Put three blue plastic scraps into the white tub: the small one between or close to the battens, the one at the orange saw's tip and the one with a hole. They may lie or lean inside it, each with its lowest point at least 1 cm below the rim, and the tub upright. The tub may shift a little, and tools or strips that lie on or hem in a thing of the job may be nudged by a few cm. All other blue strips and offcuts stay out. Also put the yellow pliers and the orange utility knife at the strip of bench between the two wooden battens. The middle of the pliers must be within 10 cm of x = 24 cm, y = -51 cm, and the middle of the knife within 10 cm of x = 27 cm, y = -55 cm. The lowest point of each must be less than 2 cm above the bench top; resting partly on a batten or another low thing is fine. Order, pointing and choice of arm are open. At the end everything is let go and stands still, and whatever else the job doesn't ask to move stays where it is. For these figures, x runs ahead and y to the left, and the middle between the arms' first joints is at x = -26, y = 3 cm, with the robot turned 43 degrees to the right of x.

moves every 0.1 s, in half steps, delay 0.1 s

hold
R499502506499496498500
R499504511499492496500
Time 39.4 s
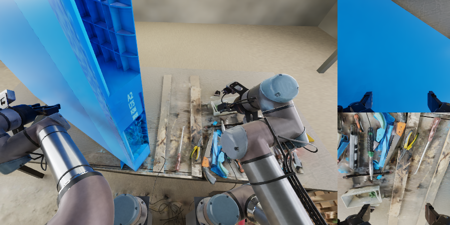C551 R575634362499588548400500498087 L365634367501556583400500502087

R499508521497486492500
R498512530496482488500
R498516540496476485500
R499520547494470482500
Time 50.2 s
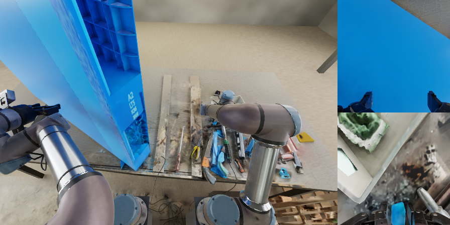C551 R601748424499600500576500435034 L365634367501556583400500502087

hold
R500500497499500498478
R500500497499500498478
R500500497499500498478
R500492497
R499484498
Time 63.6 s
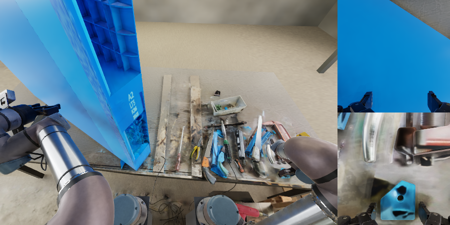C551 R694748322500600499600500508070 L365634367501556583400500502087

hold
R500502500500500500460
R500502500500500500460
R500502500500500500460
hold
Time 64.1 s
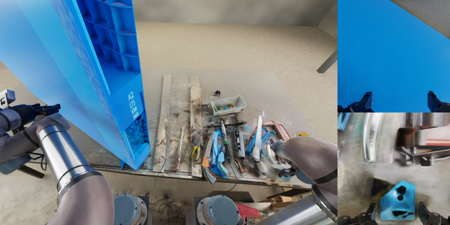C551 R694748322500600500600500508056 L365634367501556583400500502087

R499502498500500500460
R499502498500500500460
R499502498500500500460
R499494498
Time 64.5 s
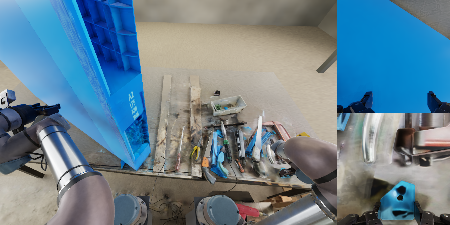C551 R694748322500600500600500508055 L365634367501556583400500502087

R499486498
R497456500
R497428502
R491412525500484500490
R487406545500468500490
R485424549500458500490
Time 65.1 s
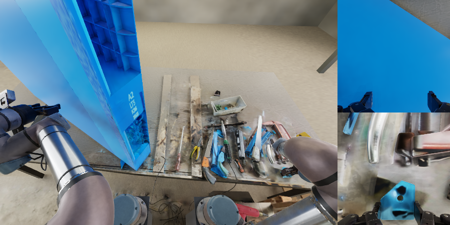C551 R693741323500600499599500511055 L365634367501556583400500502087

R486442547500454500490
R490462533502464499490
R494476522502476499490
R497484512502486499490
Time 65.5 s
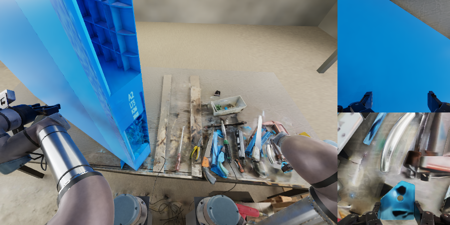C551 R691735328500600499596500527055 L365634367501556583400500502087

R499490508500492500490
R501492504
R501494504
R501494502
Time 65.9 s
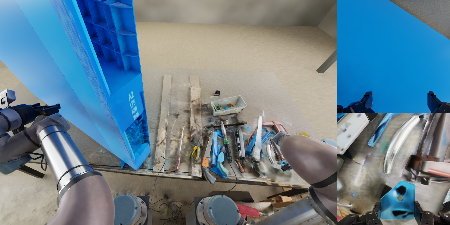C551 R691734329500600499595500530055 L365634367501556583400500502087

R501496502
hold
hold
hold
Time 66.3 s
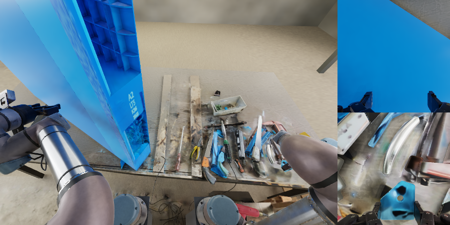C551 R691733329500600499595500531055 L365634367501556583400500502087

hold
R503500510
R509496547500498500490
R516492602500496500490
R518488669500490500490
R512484737500486500490
R508488702500488500490
